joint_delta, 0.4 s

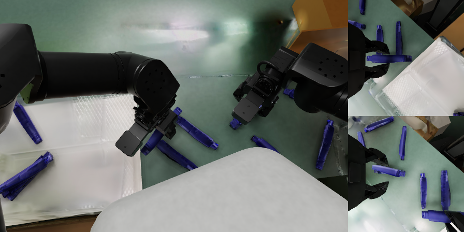R joints -47 -58 67 -109 28 5 80, 392 -243 78, 1 1 -100, 73 69 1, 58. L joints 82 167 54 -90 -42 -44 -36, 357 31 62, 0 0 -100, 72 70 0, 34. Camera 144 21 869, 30 -4 -95, -13 -99 0

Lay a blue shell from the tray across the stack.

R517486483489484581498500 L521518528516519495466466
